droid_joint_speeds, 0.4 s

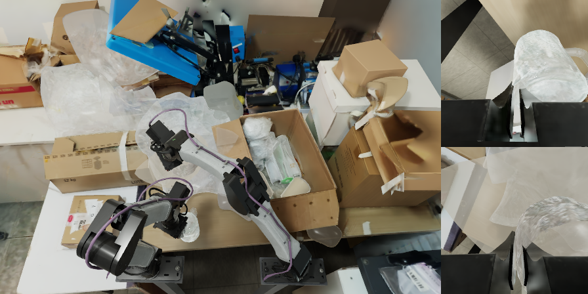R joints 51 139 124 -48 4 15, 349 201 254, 34 32 -88, 58 -81 -7, 7. L joints -22 79 20 -31 -3 -84, 127 150 151, 4 5 -100, 88 -47 1, 6. Camera -154 20 1149, 55 -1 -83, 1 -100 2

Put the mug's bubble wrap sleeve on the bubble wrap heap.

[-0.08, 0.48, 0.34, 0.10, 0.08, 0.16, 1.00, -0.52, 0.78, 0.06, 0.64, 0.00, -0.53, 1.00]
